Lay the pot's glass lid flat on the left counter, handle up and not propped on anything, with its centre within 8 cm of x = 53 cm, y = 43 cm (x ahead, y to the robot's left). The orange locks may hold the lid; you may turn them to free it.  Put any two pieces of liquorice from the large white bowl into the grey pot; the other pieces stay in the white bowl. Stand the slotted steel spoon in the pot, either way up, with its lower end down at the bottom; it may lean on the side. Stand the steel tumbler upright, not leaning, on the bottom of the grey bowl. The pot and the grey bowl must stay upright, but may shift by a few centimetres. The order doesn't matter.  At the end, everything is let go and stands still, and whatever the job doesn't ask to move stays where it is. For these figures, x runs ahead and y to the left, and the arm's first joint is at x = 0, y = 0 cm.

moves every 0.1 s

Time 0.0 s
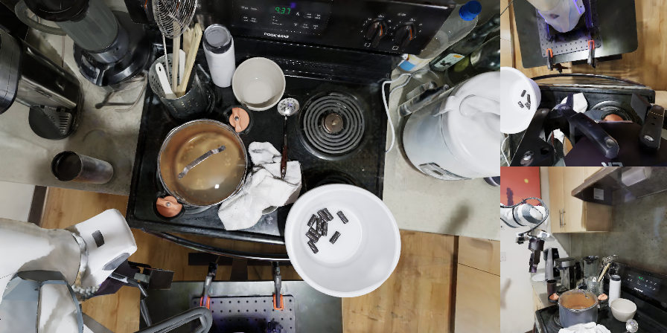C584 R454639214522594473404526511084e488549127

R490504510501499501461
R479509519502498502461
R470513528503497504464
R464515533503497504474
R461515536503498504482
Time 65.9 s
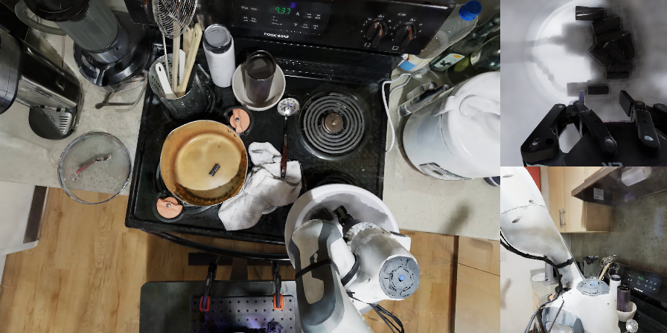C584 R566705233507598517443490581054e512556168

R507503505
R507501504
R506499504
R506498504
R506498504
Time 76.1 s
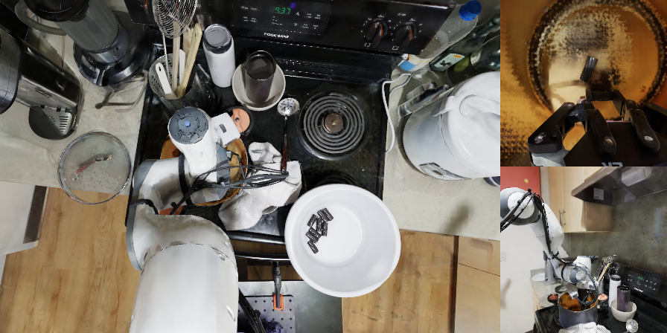C584 R472710281499600500404499527035e488569192

R504501499
R503500499
R502500499
hold
hold
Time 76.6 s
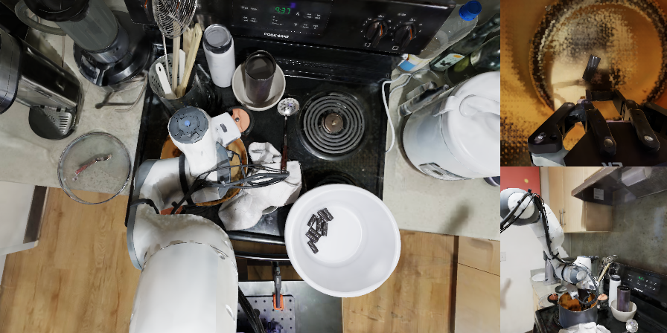C584 R473710281500600499404500527035e488569192

hold
R500499499500499500514
R500499499500499500509
R500499499500499500509
hold
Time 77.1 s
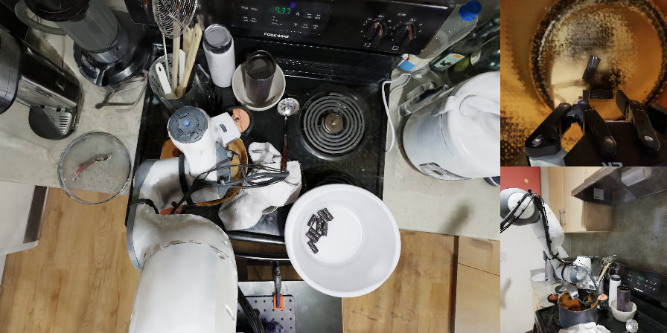C584 R473710280500600499404500526044e488569192

hold
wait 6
R500486500
R500472500501498500500
R501450500502497500500
R502432499503497500500
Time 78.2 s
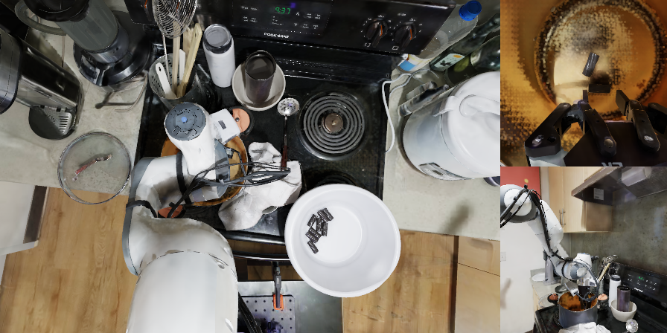C584 R473703281500600500403500524044e488566188

R508421498504496500500
R513418496504496500500
R528425494504495500500
R540434493505495500500
R550456492504495500500
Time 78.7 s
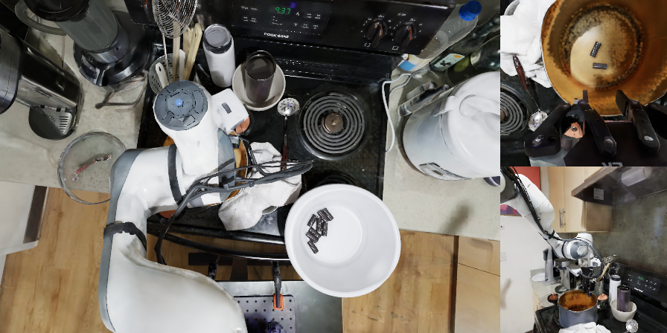C584 R480675283501600505402500519044e492557174

R553475492504496500500
R551489492503496500500
R534498493502497500500
R532504496502498501500
R533507498503498501500
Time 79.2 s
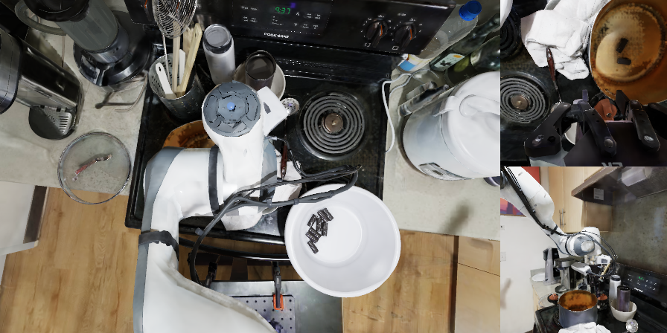C584 R498670282502600507401501515044e495554169

R540510500504498501500
R532509501504499501500
R533513501504499502500
R532517503504498502500
R537522504504498502500
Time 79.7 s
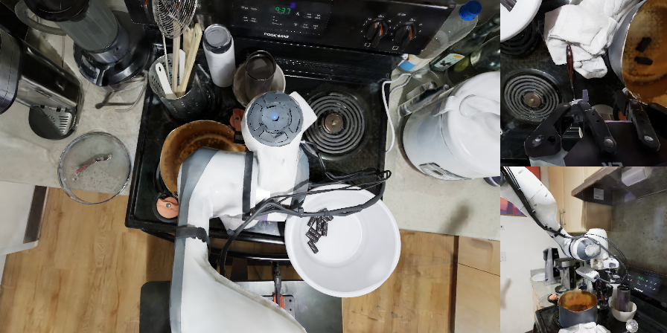C584 R511673281503600509401502512044e498554169

R529519505504499502500
R527526505504499502500
R525532506504499502500
R526539506504499502500
R521533505503500501500
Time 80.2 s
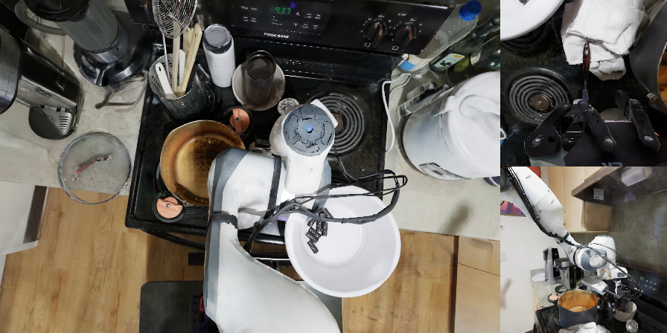C584 R522682281502599510401501510044e501557174

R516536505503500501500
R510535506503500501500
R506535506503500501500
R506533505503500501500
R506529505503501502500
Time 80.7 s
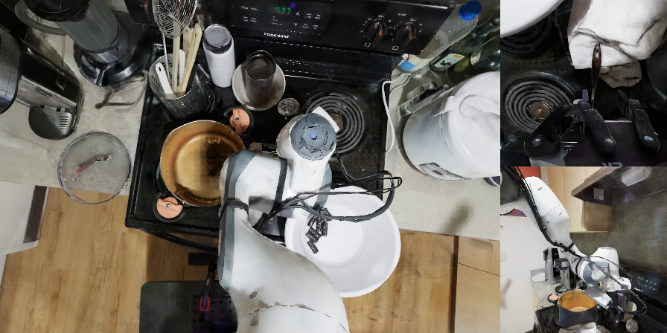C584 R526693281502599510400502509044e503560180

R504520504503501502500
R503516505503501502500
R501514505503501501500
R500513506503501501500
R500514505503501501500
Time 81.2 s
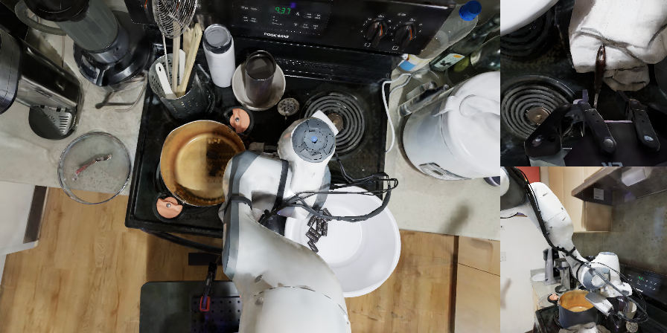C584 R527698281502599510400501509044e503562183

R500515505503501501500
R499515505503501502500
R499514505503501502500
R499511505503501502500
R500508505503501501500
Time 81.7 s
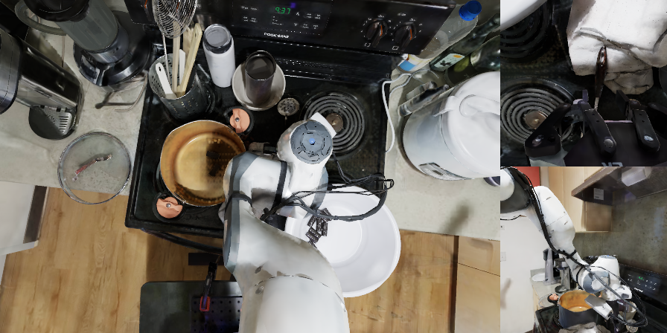C584 R527701281502599510400501509044e504564185

R500505505503501501500
R500504505503501501500
R500504505503501501500
R500504505503501501500
R500504504502501502500
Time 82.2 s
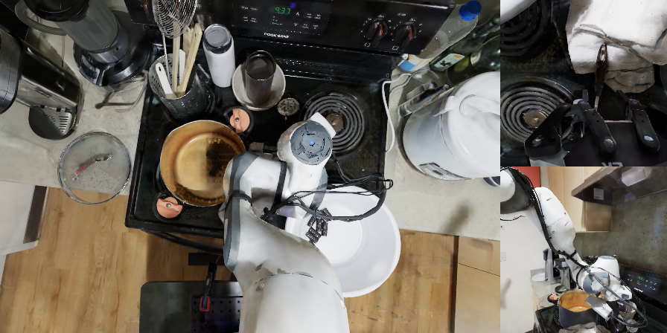C584 R527702282502599512400501509044e504564186

R500504502
R500502501
hold
hold
hold
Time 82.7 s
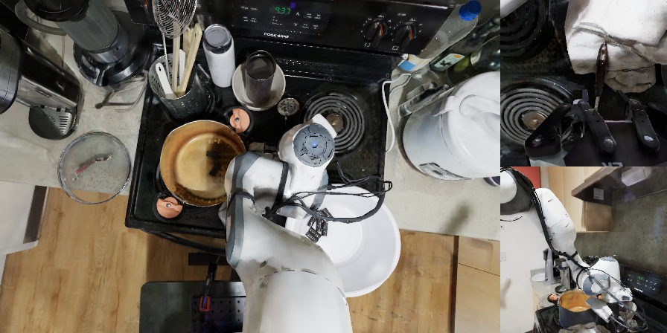C584 R527703282501599513400500510044e505565186

hold
hold
hold
R500504500500500500488
R500510500500500500488
R500510500500500499491
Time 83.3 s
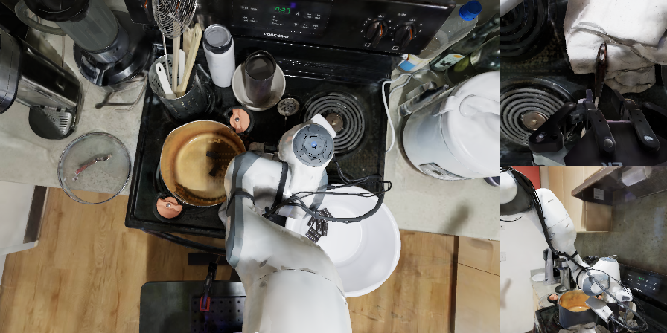C584 R526703282501599513400499510032e505565186

R500513500
R500514500
R500514500
R500511500
R500510501
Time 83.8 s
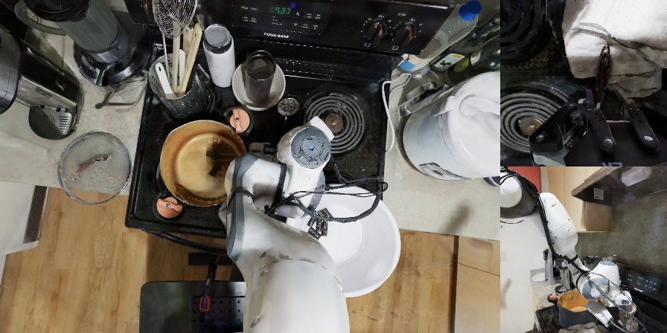C584 R527707282501599513400500510032e505567189

R500510501
R499511501
R500510501
R500507501
R500505502
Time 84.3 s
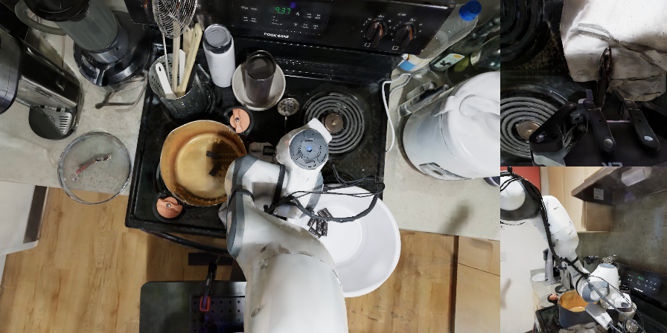C584 R526710281501599513400500510032e505568190

R500503502
R500502502
R500502502
R500502502
R500502502
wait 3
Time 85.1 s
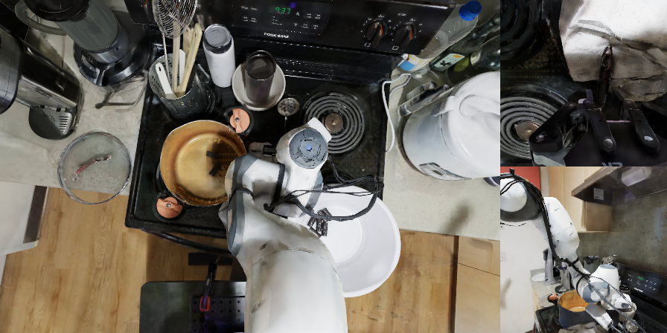C584 R527711282501599513400500510032e505568191

hold
hold
R500499499500500500468
R500499499500500500468
R500499499500500500472
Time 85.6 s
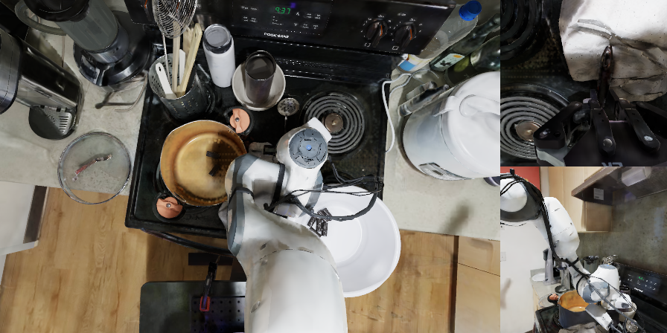C584 R527711282501599513400500510017e505568191

R500499499500500500480
R500499499500500500485
R500499499500500500486
R500499499500500500486
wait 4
R502485499500505500490
R503471499500509500490
R504450499497515503490
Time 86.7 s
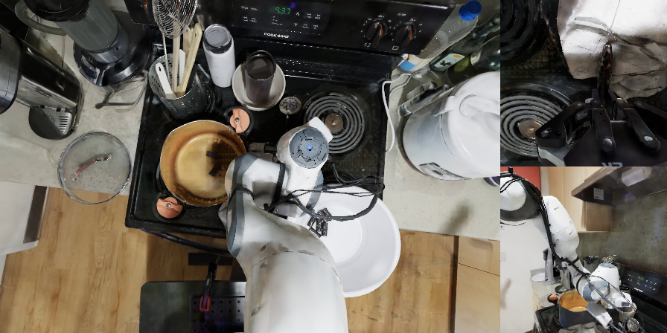C584 R527708283501599513401500514015e505567189

R504434496493519506490
R502424495490521510490
R500422495488521513490
R498425496488521515490
R497429497487521516490
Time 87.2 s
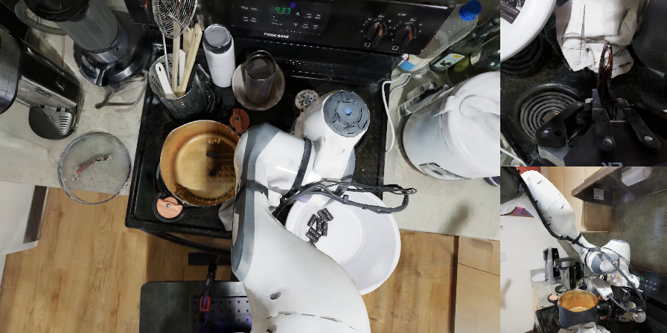C584 R528682282492600502408491538015e504560180

R494435498487520516490
R490440498487520517490
R482446498487520517490
R476450498487520517490
R469455497486520517490
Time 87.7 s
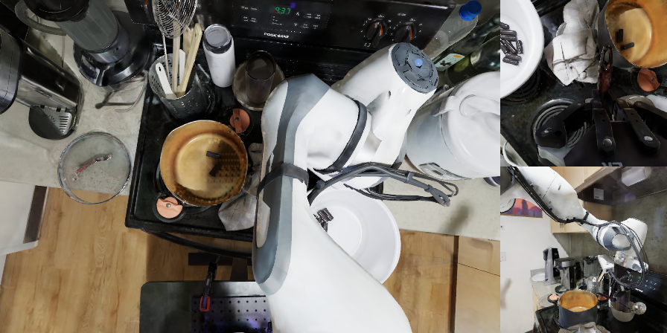C584 R524662280472596492423483561015e506559177

R464459497486520517490
R459464496487520517490
R456469496487519517490
R466477497490515513490
R463480496490514512490
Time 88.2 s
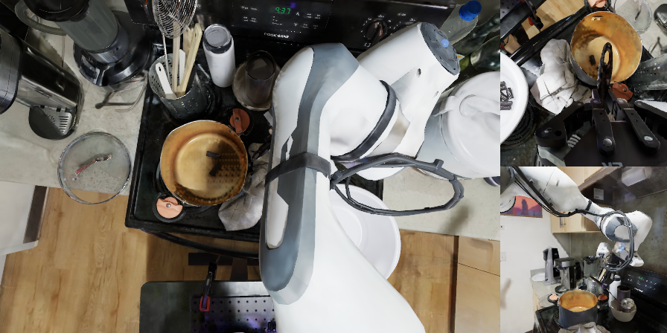C584 R511651279454588487441481579015e506559177

R458480494490514513490
R460481494491513512490
R456481492491513512490
R453482490491514513490
R454483488491513512490
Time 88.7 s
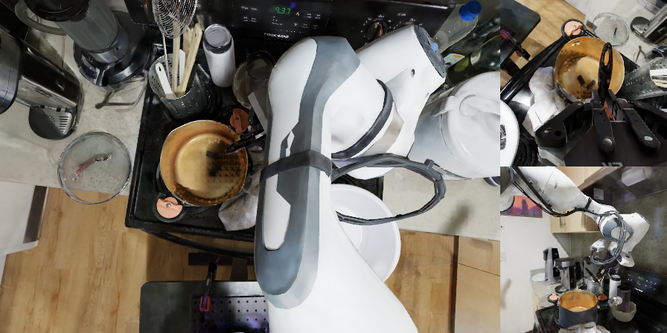C584 R498646278441580487457483589015e505559177

R451484486491513512490
R449484484490514512490
R451485485491514512490
R450487484491514512490
R449490485491515512490
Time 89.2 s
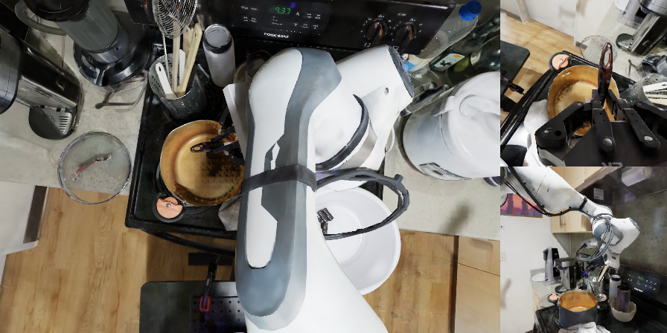C584 R482643275429570488472489595015e503556173

R452492487491515511490
R451499488492515511490
R451505489492514510490
R450509488492514510490
R463507490494511508490
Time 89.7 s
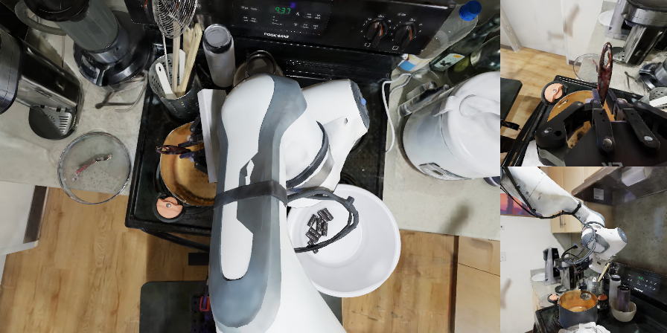C584 R465645272420560492487496599015e500555170

R468514492495510506490
R471520493497509505490
R469527494497508505490
R475521495497506504490
R478526497499504503490
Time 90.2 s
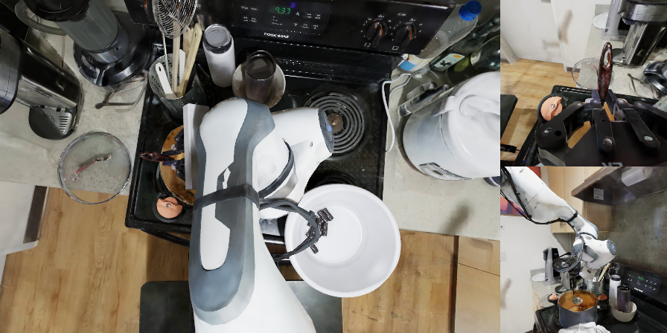C584 R455654270418556495495501600015e499555170

R481532500500503503490
R481539502501503503490
R484533502501502503490
R485533503501501503490
R487529504
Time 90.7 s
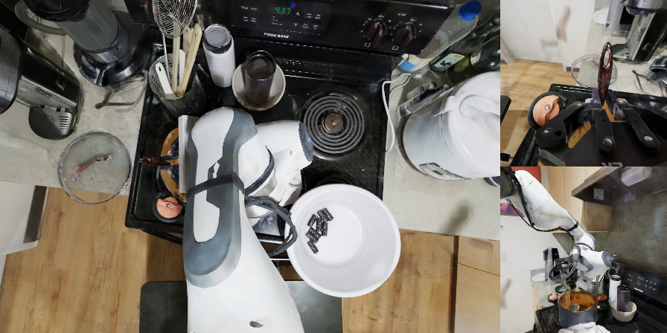C584 R450666269417556496496502600015e498557175

R487526504501501502490
R488523504
R488519504501502502490
R490514504502502502490
R493511504502502502490
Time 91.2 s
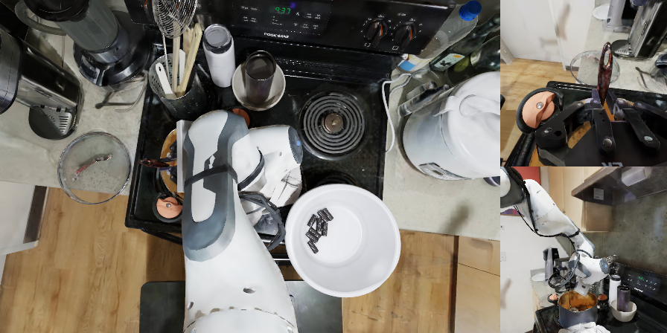C584 R447674269417556496496502600015e498560180

R494510504502501502490
R495510503
R495510503
R495511504
R495509504
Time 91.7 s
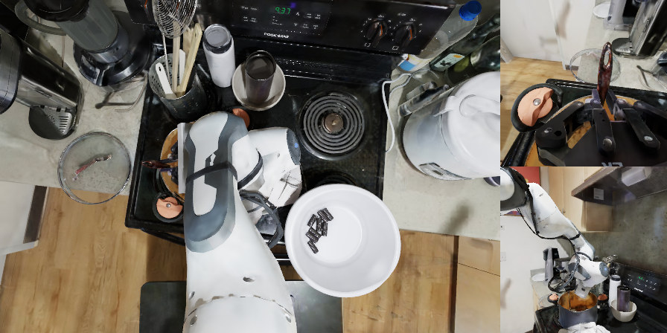C584 R447677269417556496496501600015e498561181

R495506504
R495505504
R496505504
R496505504
R496505504
R496505504
R497505503
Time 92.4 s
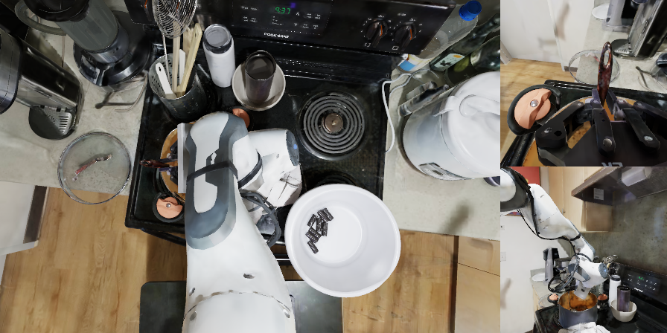C584 R446678269416555497497501600015e497561182

R498504502
R500503502
R501503501
R502501501
hold
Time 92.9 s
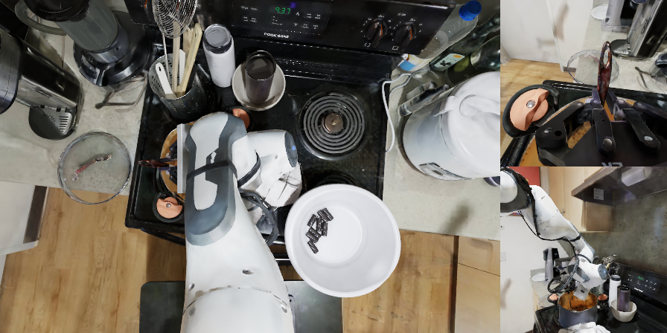C584 R445679270416554498497500600015e497561183

hold
hold
R501500501499500500531
R501499500499500500531
R501499500499500500529
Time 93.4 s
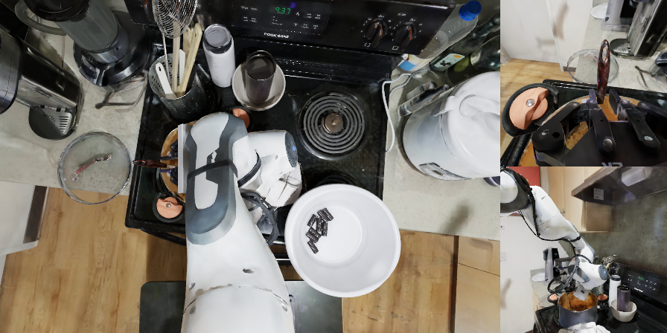C584 R446680270416554498497500600028e497562183

R500498500499500500521
R499496501500500500513
R499496500500500500505
R499496499
R499497498
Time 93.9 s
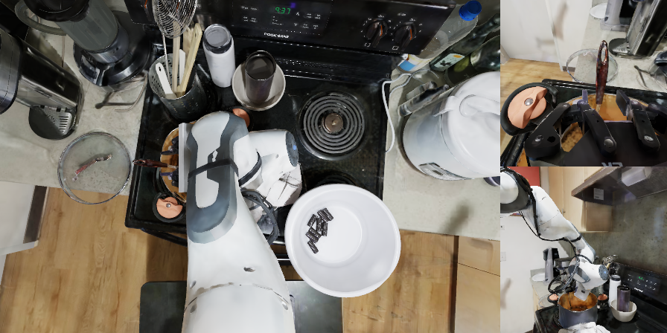C584 R446679270416555498498500600045e497562183

R499497498
R499497498
R499497498
R499497498
R500497498
R509490499
R518484499
R529469499
R537457499
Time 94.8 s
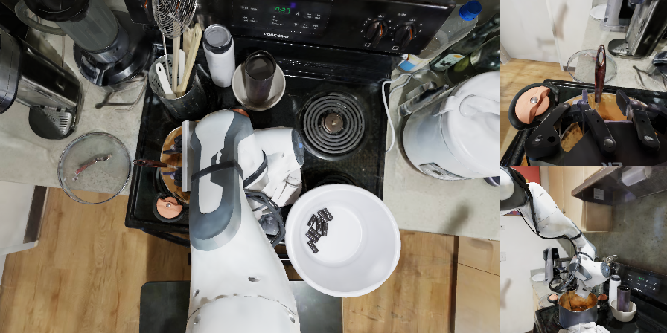C584 R450675271416555498497500600045e498560180

R535445499
R529439499
R519447498
R512457497
R506476497
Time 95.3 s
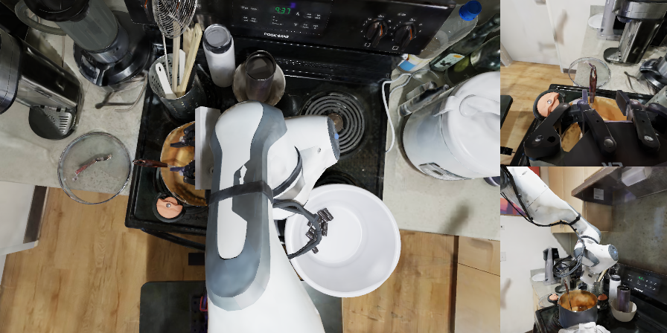C584 R458655271416555499498500600045e499555171

R504490497
R503500498
R503503498
R503504498
R503504498
R503503499
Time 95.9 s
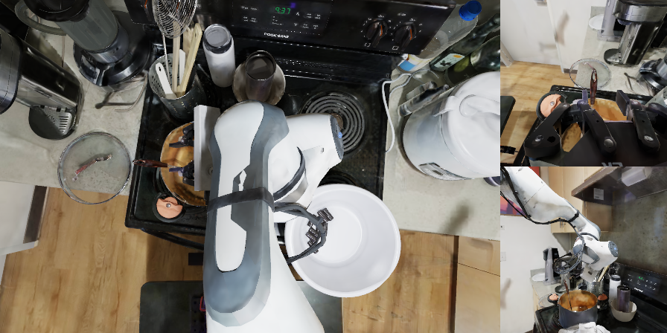C584 R459653270416555498498500600045e499554169

R502503500
R501503500
R500502501
hold
hold
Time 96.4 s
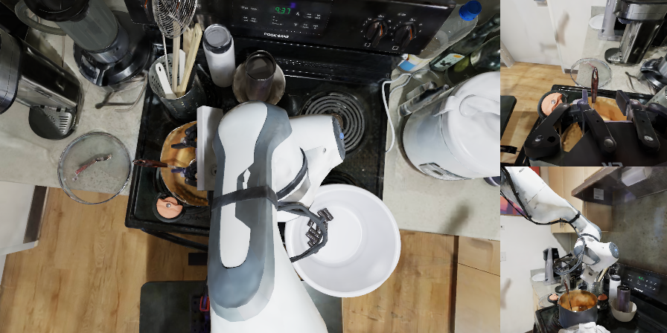C584 R459654270416555498498501600045e500555170

hold
hold
hold
hold
hold
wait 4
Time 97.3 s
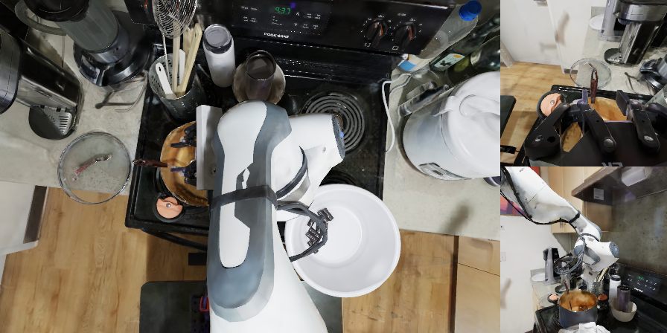C584 R459653271416555498498501600045e500555170

hold
hold
hold
hold
hold
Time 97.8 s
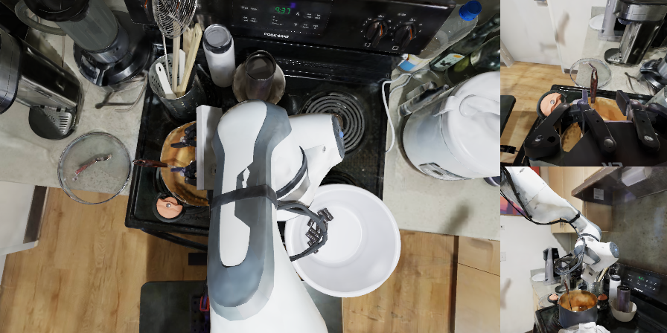C584 R459654271416554498498500600045e500555170

hold
hold
hold
hold
hold
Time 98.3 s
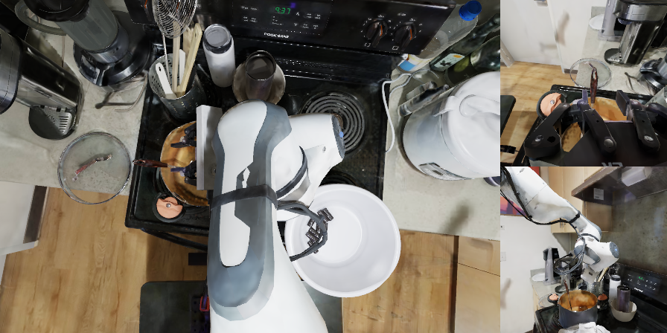C584 R459653271416554498498500600045e500555170

done
